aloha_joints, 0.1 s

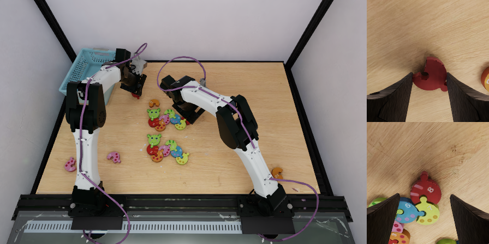R joints 41 138 116 -66 26 88, 387 -27 36, 32 -31 -90, -74 -68 -3, 75. L joints -6 136 107 -33 11 18, 532 228 27, 44 -22 -87, -45 -89 0, 49. Camera -119 -3 849, 50 0 -86, 0 -100 0
[-0.112, 2.380, 1.873, -0.582, 0.185, 0.311, 0.55, 0.719, 2.413, 2.025, -1.145, 0.453, 1.536, 0.84]

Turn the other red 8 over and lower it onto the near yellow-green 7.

[-0.111, 2.278, 1.897, -0.618, 0.191, 0.305, 0.40, 0.697, 2.338, 2.043, -1.141, 0.406, 1.502, 0.84]
